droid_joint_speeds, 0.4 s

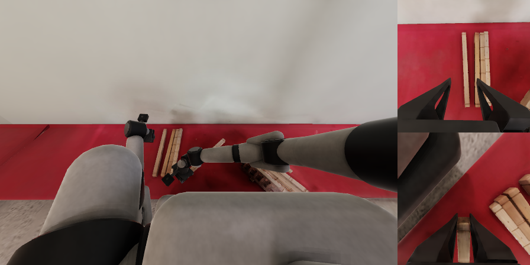R joints -39 1 -87 -76 -23 23 -59, 333 153 73, -19 16 -97, 69 73 -1, 24. L joints 8 16 16 -128 -26 80 -48, 521 342 211, 58 -1 -82, -3 -100 0, 53. Torso joints 16. Base. Camera 65 60 717, 70 0 -72, 0 -100 0

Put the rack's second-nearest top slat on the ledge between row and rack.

[0.21, -0.22, -0.01, 0.43, -0.18, -0.24, 0.06, 1.00, 0.00, 0.00, 0.00, 0.00, 0.00, 0.00, 0.00, 0.40, 0.000, 0.000, 0.000, 0.000]
